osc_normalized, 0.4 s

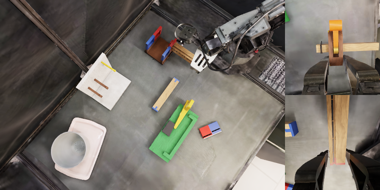R 87 -305 79, 1 0 -100, 5 -100 0, 28. L -180 153 126, 1 -6 -100, -99 15 -1, 24. Camera 97 35 766, 12 -14 -98, -77 -64 0

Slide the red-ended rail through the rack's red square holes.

[0.068, 0.002, -0.003, 0.000, 0.000, 0.000, 1.00, 0.000, 0.000, 0.000, 0.000, 0.000, 0.000, 1.00]
